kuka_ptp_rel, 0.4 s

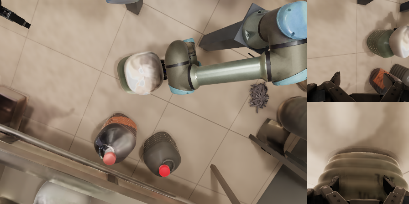R joints 217 33 80 -237 -96 0, -350 -26 117, -26 50 -83, -82 -57 -9, 87. L joints 206 -59 114 -129 -71 -65, -402 621 637, -18 -41 -89, 1 -91 42, 87. Camera -314 85 1531, -18 -14 -97, 43 -90 5

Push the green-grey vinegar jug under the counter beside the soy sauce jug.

R: PTP_REL {A1 0.71, A2 1.15, A3 0.33, A4 -0.01, A5 -1.02, A6 0.46}
R: GRIP(87.6)
L: GRIP(87.1)
